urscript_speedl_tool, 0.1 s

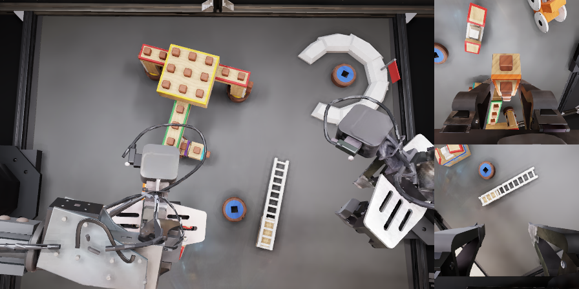R 196 477 -11, -30 95 -8, 64 26 72, 55. L -110 551 -30, -19 95 23, -98 -21 5, 31. Camera 712, 0 99 14, 100 0 0

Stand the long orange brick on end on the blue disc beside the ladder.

speedl(in_tool([-0.005, 0.000, 0.004, 0.00, 0.00, 0.00]), a=5) # right
rq_move(0) # right
speedl(in_tool([0.038, -0.135, -0.008, 0.04, 1.13, 0.15]), a=5) # left
rq_move(255) # left
